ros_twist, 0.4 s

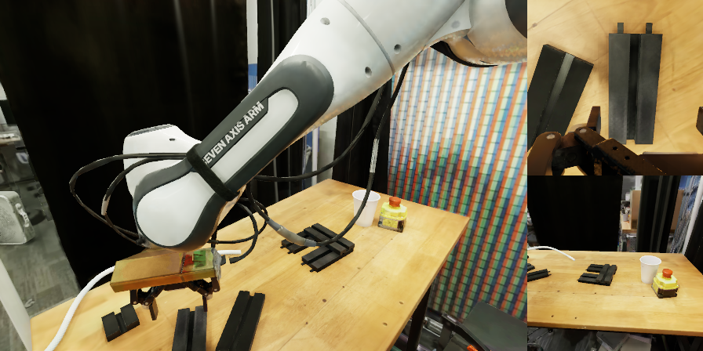R 483 425 90, -2 3 -100, 39 92 2, 84. Camera 85 488 494, 78 -51 -35, -56 -83 -4

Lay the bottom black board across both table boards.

twist: {linear: {x: 0.000, y: 0.000, z: 0.002}, angular: {x: 0.00, y: -0.01, z: 0.00}}
gripper: {position: 0.084}
